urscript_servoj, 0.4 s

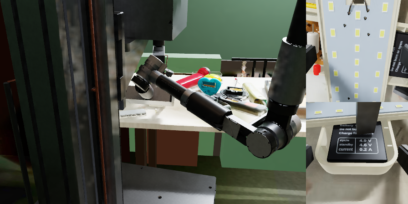R joints 96 -95 -146 -95 -44 67 58, 352 -5 15, 84 6 -55, 7 -100 0, 69. L joints -115 -107 154 -81 -16 107 9, 410 -3 35, 0 0 -100, -98 -22 0, 67. Camera -631 -250 446, 89 23 -39, 25 -97 0
servoj([1.6711, -1.6500, -2.5525, -1.6511, -0.7682, 1.1766, 1.0092]) # right
rq_move(42) # right
servoj([-2.0066, -1.8738, 2.6858, -1.4164, -0.2759, 1.8620, 0.1503]) # left
rq_move(46) # left

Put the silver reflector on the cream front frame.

servoj([1.6292, -1.6461, -2.5421, -1.7389, -0.7788, 1.2142, 0.9556]) # right
servoj([-1.9976, -1.8278, 2.6465, -1.6314, -0.2908, 2.0452, 0.0682]) # left
